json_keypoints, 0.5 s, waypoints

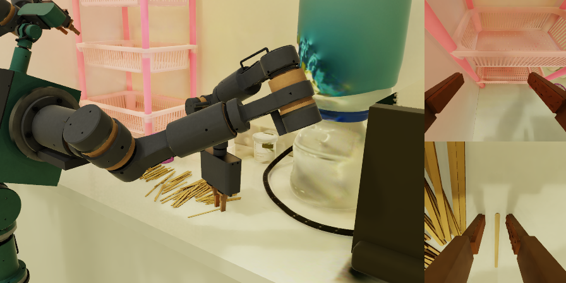R 338 -414 13, 1 0 -100, -36 -93 0, 23. L 452 397 441, 78 1 -62, 1 -100 0, 72. Camera -438 -1005 507, 74 59 -31, 62 -78 0
{"right": {"points": [336.7, -414.2, 132.8, 345.2, -394.5, 12.8, 330.0, -434.2, 12.7]}, "left": {"points": [358.3, 396.4, 515.0, 452.7, 351.2, 440.5, 452.0, 443.2, 440.6]}}

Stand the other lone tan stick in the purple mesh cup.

{"right": {"points": [336.5, -413.8, 132.5, 341.0, -404.8, 12.5, 333.6, -423.8, 12.6]}}
